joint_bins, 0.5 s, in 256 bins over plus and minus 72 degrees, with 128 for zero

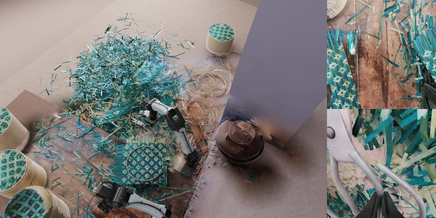R joints -21 128 99 -66 -12 -15, 389 -346 80, -1 22 -98, -13 -97 -21, 7. L joints 12 77 98 -84 5 12, 276 275 361, 46 1 -89, -2 -100 -2, 98. Camera -146 426 1751, 27 -47 -84, -87 -49 0

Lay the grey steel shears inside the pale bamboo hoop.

130 120 147 101 128 130 0 128 128 128 128 128 128 255
